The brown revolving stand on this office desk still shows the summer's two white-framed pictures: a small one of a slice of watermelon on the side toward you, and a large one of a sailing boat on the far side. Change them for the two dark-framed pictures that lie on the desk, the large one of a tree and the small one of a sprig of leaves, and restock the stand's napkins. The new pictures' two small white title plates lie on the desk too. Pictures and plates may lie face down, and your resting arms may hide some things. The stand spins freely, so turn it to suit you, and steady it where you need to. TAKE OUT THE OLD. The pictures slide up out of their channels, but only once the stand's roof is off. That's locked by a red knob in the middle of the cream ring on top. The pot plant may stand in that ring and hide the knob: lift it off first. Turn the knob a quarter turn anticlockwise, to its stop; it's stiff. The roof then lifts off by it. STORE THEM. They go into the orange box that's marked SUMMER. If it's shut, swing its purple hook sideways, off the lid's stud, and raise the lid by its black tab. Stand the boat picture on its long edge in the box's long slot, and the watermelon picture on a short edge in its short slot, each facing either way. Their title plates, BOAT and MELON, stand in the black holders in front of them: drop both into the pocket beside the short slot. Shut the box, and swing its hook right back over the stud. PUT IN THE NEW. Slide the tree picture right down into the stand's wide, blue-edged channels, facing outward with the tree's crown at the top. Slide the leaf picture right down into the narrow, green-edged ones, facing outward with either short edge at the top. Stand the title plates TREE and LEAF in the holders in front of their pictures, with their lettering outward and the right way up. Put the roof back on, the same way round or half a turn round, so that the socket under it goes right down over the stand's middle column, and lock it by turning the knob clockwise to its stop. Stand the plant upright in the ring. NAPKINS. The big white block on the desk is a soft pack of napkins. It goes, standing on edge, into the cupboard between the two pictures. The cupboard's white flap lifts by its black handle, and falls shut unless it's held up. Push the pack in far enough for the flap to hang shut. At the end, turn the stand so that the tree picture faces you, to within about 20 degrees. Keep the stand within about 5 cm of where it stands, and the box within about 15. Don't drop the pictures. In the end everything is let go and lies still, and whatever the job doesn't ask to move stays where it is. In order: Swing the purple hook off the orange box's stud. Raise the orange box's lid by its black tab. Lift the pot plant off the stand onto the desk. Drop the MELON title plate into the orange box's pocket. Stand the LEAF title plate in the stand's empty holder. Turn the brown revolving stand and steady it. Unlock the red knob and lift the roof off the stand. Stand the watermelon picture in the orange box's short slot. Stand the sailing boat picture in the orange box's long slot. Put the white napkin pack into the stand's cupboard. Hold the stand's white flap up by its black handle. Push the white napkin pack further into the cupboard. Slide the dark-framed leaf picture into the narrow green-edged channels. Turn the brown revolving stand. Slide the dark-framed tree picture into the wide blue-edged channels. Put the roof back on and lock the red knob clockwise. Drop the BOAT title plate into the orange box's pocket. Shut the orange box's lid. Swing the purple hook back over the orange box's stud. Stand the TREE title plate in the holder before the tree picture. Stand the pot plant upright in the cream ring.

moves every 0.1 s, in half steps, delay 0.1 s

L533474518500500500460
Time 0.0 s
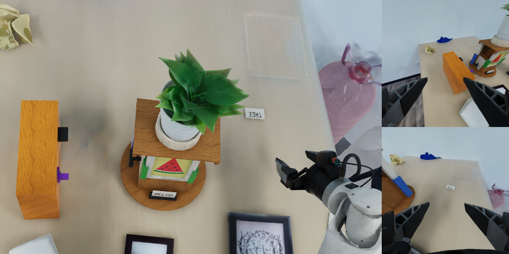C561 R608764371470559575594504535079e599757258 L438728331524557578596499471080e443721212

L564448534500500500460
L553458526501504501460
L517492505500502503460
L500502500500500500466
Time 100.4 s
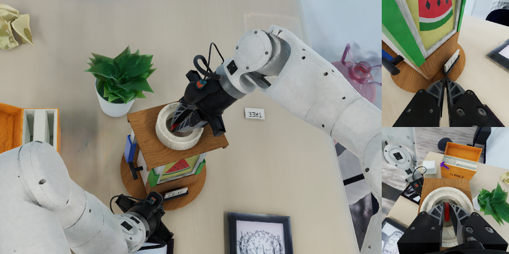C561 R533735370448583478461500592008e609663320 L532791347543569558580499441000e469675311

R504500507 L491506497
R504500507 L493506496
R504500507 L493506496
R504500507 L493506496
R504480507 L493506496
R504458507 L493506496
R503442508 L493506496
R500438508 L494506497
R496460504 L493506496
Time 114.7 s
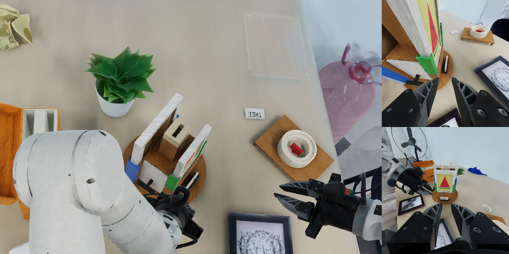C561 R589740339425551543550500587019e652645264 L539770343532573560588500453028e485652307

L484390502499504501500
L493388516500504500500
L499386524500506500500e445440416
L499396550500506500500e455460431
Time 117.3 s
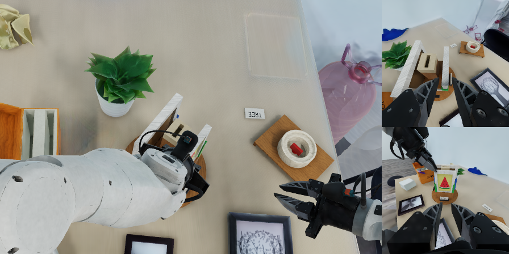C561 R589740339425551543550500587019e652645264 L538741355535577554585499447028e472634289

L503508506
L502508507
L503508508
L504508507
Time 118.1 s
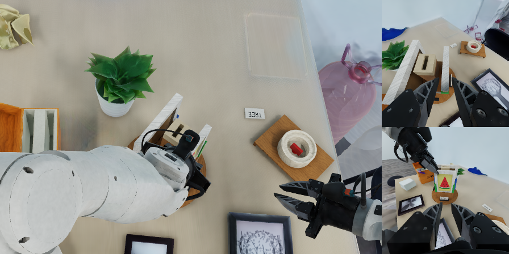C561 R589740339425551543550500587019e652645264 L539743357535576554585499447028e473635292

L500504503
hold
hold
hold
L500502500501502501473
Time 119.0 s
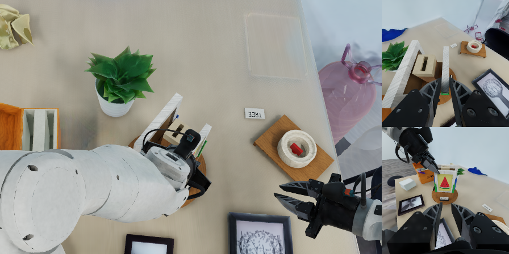C561 R589740339425551543550500587019e652645264 L539744358535576555584500446015e474636292

hold
hold
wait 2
L499466499
L499432499
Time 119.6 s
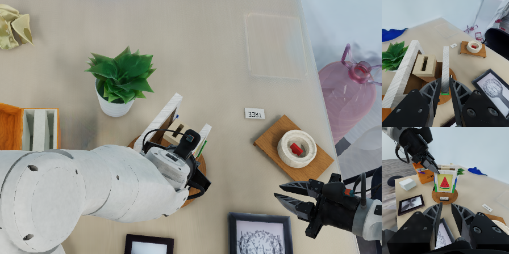C561 R589740339425551543550500587019e652645264 L539743357534577554584500446015e474635291

L503408506
L506404508
L506402508
L506398508
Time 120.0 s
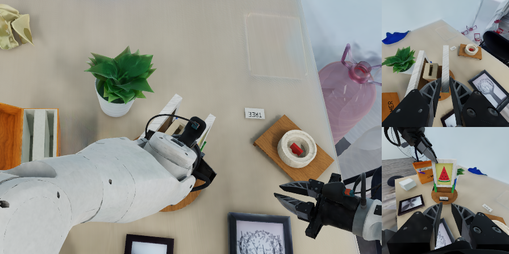C561 R589740339425551543550500587019e652645264 L539729356534578553584500446015e471629282

L506384508
L506372508
L506364511506500497490
L506364508
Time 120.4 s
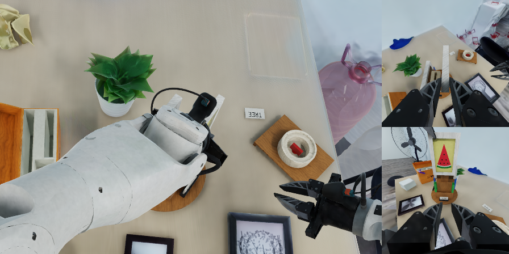C561 R589740339425551543550500587019e652645264 L539708356533578553584500446015e468624272

L506414508506500497490
L507462507506500497490
L504492501
L504492501e492504503
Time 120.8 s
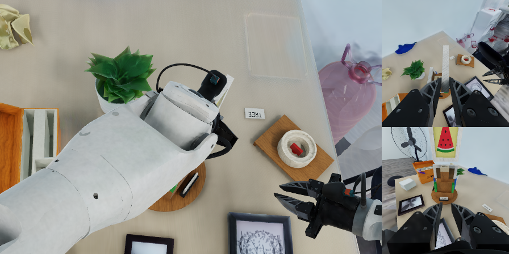C561 R589740339425551543550500587019e652645264 L539695357534577554584501446015e468622266

L504492501e492504503
L504492501
L501494501
L500494503
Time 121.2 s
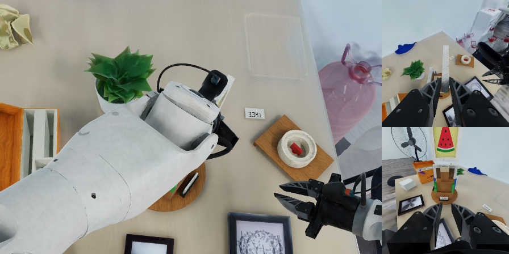C561 R589740339425551543550500587019e652645264 L539695357534577554584500446015e467623266

L500496503
hold
hold
hold
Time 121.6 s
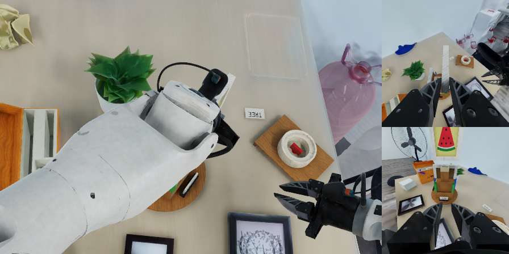C561 R589740339425551543550500587019e652645264 L539694357534577554584500446015e467623266

L483504509501496499490e493502499
L434516534504484499490e479508496
L369534555508466500490e460516489
L316554558510452498490e443526484
L289576540508448497490e435534478
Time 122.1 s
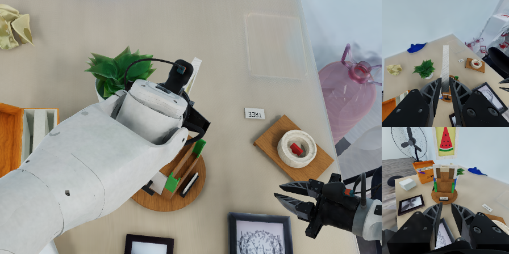C561 R589740339425551543550500587019e652645264 L521698366525573564592502461015e461626265

L281596516506446497490e433538477
L298606488503448497490e439542477
L334604467499456496490e446540478
L380588460496466496490e459534482
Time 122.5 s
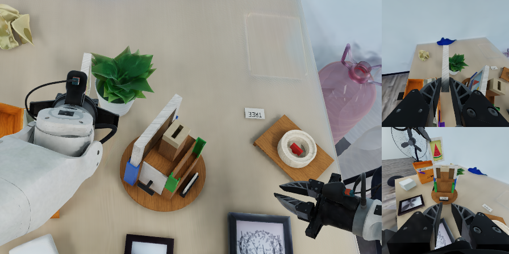C561 R589740339425551543550500587019e652645264 L479716369501569573600501497015e449633261

L430556469497480497490e476520488
L474524483499492499490e491508494
L496506496
hold
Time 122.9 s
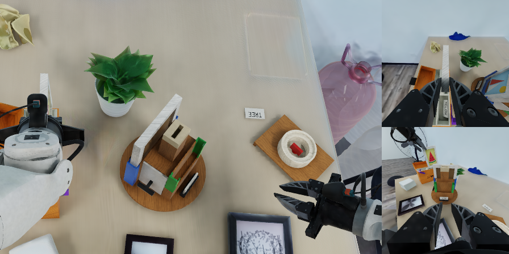C561 R589740339425551543550500587019e652645264 L467725364493570571600500510015e444637259

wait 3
L501506499497500500490
L503512500494502500490
L500514500
L499512501
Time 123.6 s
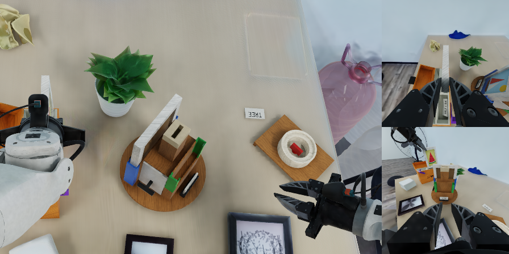C561 R589740339425551543550500587019e652645264 L467727364493571570600500510015e444637260

L499512501
L500512500
L500508500
L500506497
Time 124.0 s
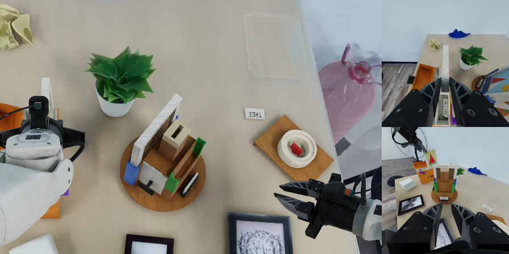C561 R589740339425551543550500587019e652645264 L467729364493572569600500509015e444638261

L501504493
L501504490
L500502492
L499504496
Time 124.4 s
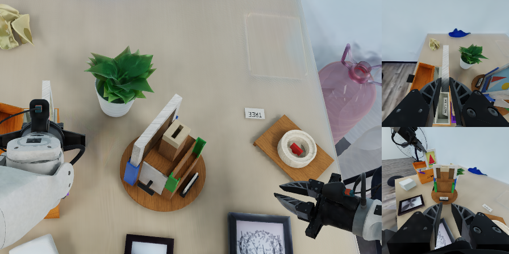C561 R589740339425551543550500587019e652645264 L467730363494572569600500509015e444638261

L499508499
L500510500
L500508500
L500508500
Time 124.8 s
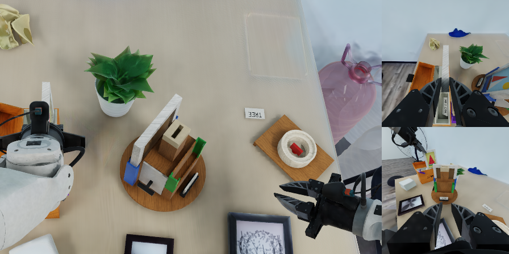C561 R589740339425551543550500587019e652645264 L467731363494572570600500509015e444638261

L499510501
L499510501
L500508500
L500504500
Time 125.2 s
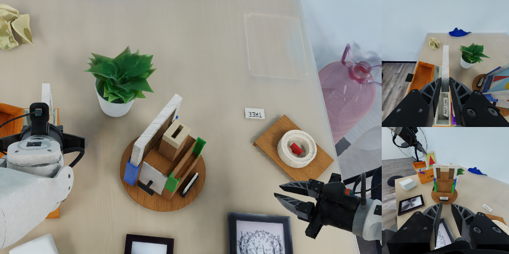C561 R589740339425551543550500587019e652645264 L467732363493572569600500509015e444638262

hold
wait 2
L500512503494500500490
L500524508490500499490
L500530511490500499490
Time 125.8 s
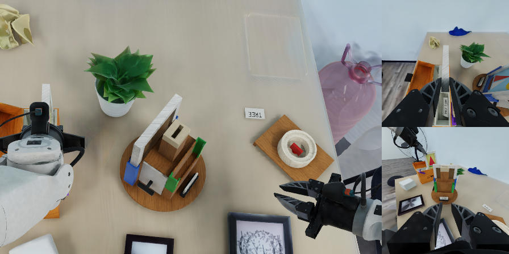C561 R589740339425551543550500587019e652645264 L467734364494573568600500509015e444639264

L499530510492500500490
L499528510492500500490
L500528511490500499490
L500520508493500499490
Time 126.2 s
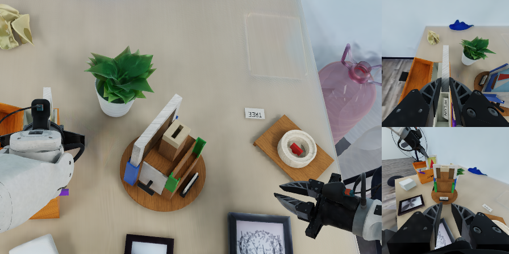C561 R589740339425551543550500587019e652645264 L467740366494577563600500510015e445640270

L499520504
L500524500
L500530500
L500530500
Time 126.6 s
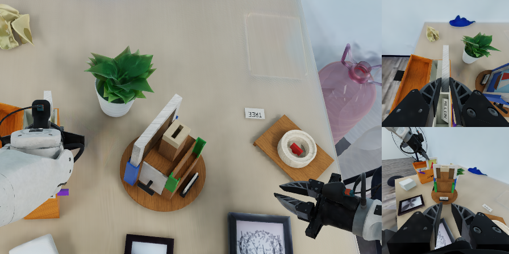C561 R589740339425551543550500587019e652645264 L466744366494579562600500510015e445642273

L503528500
L503524500
L500522500
L500520500
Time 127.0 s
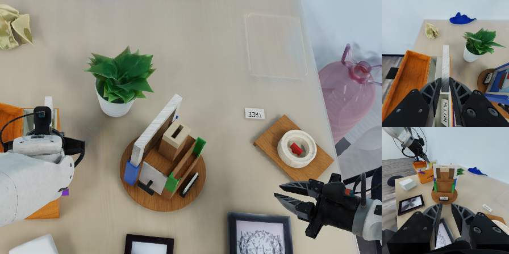C561 R589740339425551543550500587019e652645264 L467750366494579562600500510015e445644276

L501518501
L501516501
L501514501
L501512501
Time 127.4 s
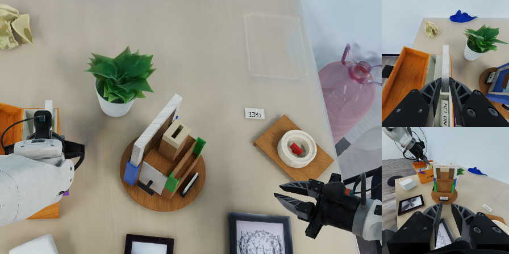C561 R589740339425551543550500587019e652645264 L467754366494579561600500510015e445646278

L501512501
L501510501
L501510501
L501508501
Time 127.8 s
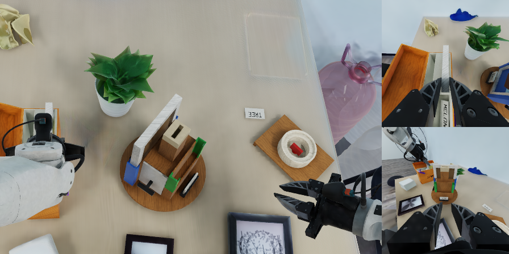C561 R589740339425551543550500587019e652645264 L467756366494579561600500510015e445647280

L501508501
L501508501
L501508501
L500508503
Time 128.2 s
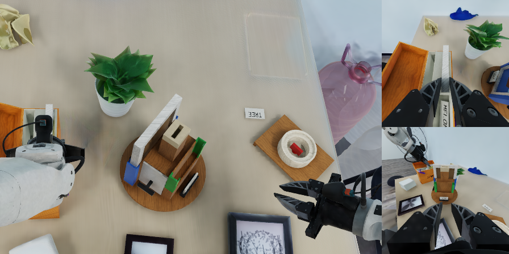C561 R589740339425551543550500587019e652645264 L467758366494579561600500510015e445648281

L501508501
L501508501
L501508501
L500508500
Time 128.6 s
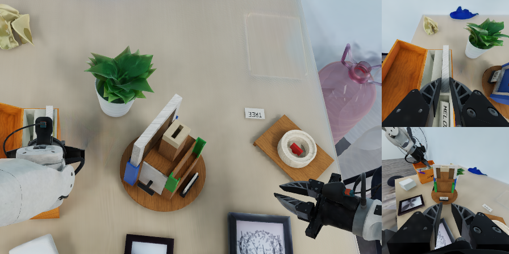C561 R589740339425551543550500587019e652645264 L467760366494579561600500510015e446649282

L501504501
hold
hold
hold
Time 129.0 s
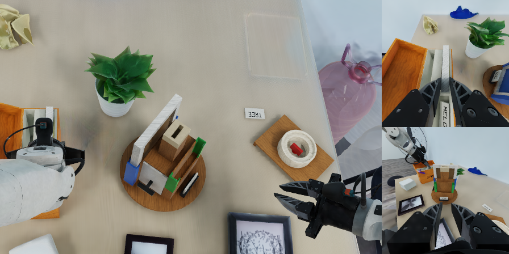C561 R589740339425551543550500587019e652645264 L467760366494579561600500510015e446649283

hold
L500500500500500500514
L500500500500500500512
L500500500500500500509
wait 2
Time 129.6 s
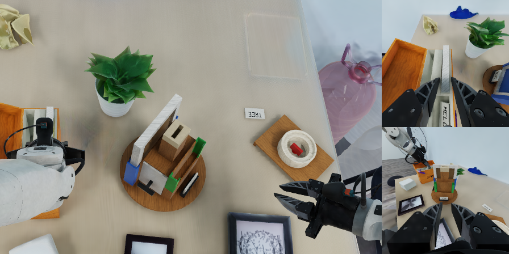C561 R589740339425551543550500587019e652645264 L467760366494579562600500510025e446649282

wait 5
L504472479500500500506
L508444455500500500506
L530432443
L550434440
L538460464
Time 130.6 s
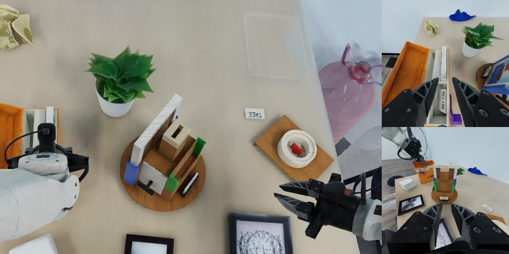C561 R589740339425551543550500587019e652645264 L469752359494579561599500510031e445644274

L514486488
hold
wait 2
L506502503503504500500e500502503
L526502517510516501500e505504515
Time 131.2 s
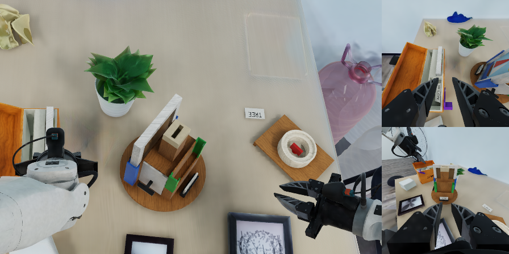C561 R589740339425551543550500587019e652645264 L474747355494578562600500510031e445641270

L554504530518532501500e509508528
L585506532523546500500e513512541
L611510521524554498500e516514546
L625512504521558495500e516518546
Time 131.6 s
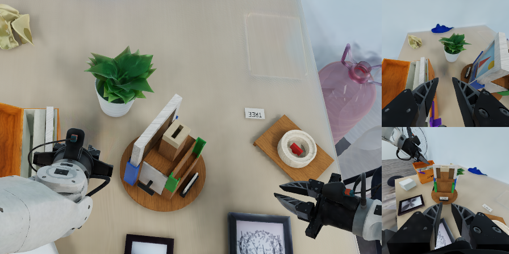C561 R589740339425551543550500587019e652645264 L487747361512568573599500483031e447642276

L624514484515558493500e515518542
L603512474513548493500e512516534
L562510479507530496500e509512522
L525508488501512499500e504506510
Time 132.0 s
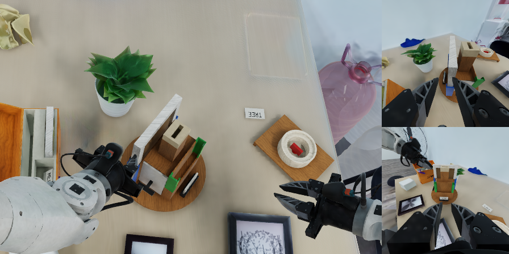C561 R589740339425551543550500587019e652645264 L510748359542558570586500449031e449645283

L507502498
hold
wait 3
L503504506
L506508511
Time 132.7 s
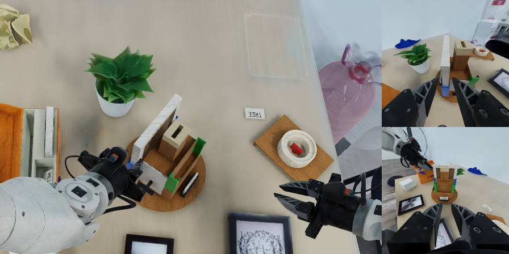C561 R589740339425551543550500587019e652645264 L512749358544557569584500446031e450646285

L506510511
L507510510
L506510508
L504508507
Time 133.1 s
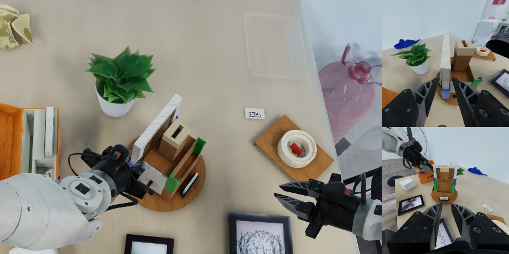C561 R589740339425551543550500587019e652645264 L513750360544557569584501446031e451648287

L504508507
L503504506
L501504504
L503506506
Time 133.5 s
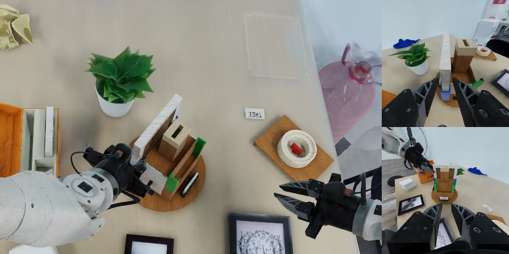C561 R589740339425551543550500587019e652645264 L514752361544557569584501446031e452649289

L504506507
L504506507
L503506506
L504506504
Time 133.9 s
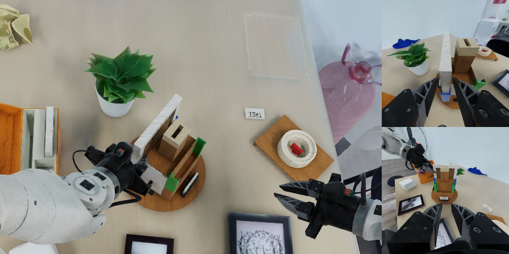C561 R589740339425551543550500587019e652645264 L515753363544557569584501446031e452650290

L504506507
L504506507
L503504506
L503504506
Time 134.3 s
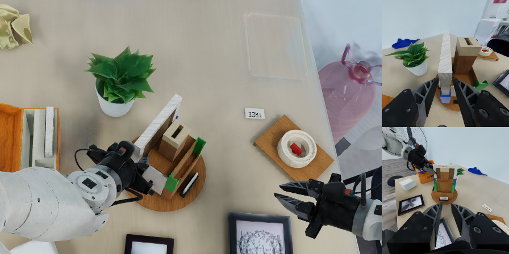C561 R589740339425551543550500587019e652645264 L515754364544557569584501446031e453651292

L501502504
hold
hold
hold
L500502500499502499470
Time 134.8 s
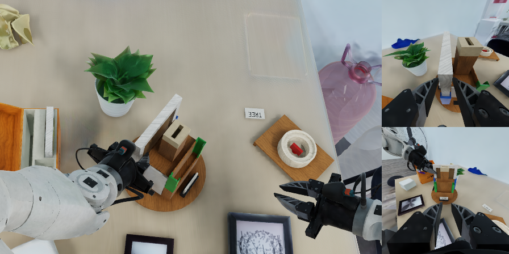C561 R589740339425551543550500587019e652645264 L516754364544557569584501446031e453651292

L501502499499502499470
L497502500500500500483
L499502499500500500483
L499502499500500500483
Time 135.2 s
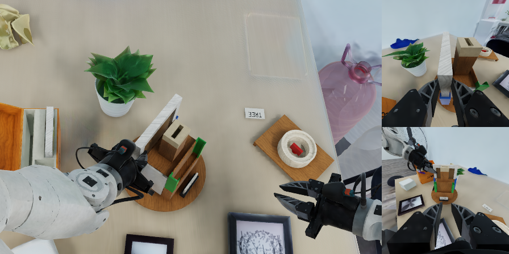C561 R589740339425551543550500587019e652645264 L516754364545557569584500445018e453651292

hold
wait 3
L499468499
L500434500
L504408504
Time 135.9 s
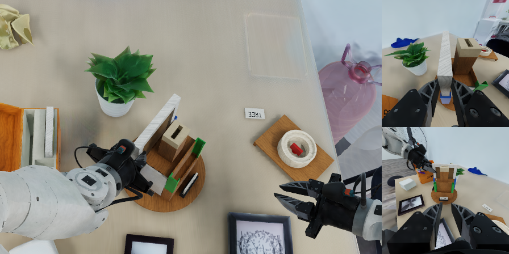C561 R589740339425551543550500587019e652645264 L515752364544559568584500445018e453649290

L504402507
L506400508
L506400508
L506400508
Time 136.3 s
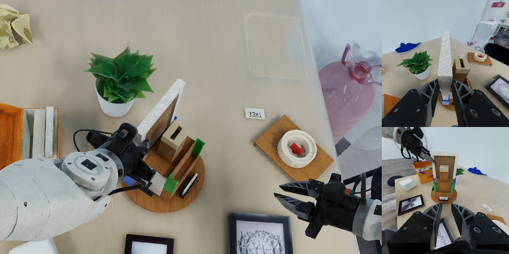C561 R589740339425551543550500587019e652645264 L515735363544559567584499446018e450640279

L506402506
L506434506
L506468506
L504490504
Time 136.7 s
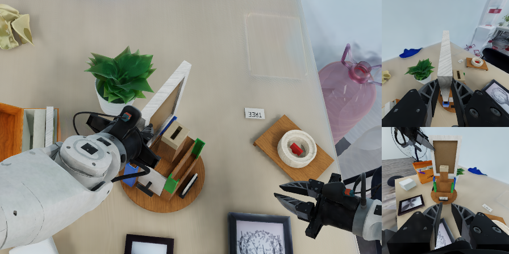C561 R589740339425551543550500587019e652645264 L515722364544558568584500445018e450636270

L504492504
L504492504
L504492504
L503494503
L501494501
L501496501
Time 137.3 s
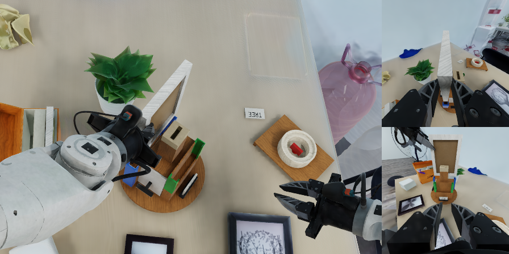C561 R589740339425551543550500587019e652645264 L516721364545558568584500445018e450636270

hold
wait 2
Le501498499
L496500501503502506490e503496500
L490500502506506511490e506494497
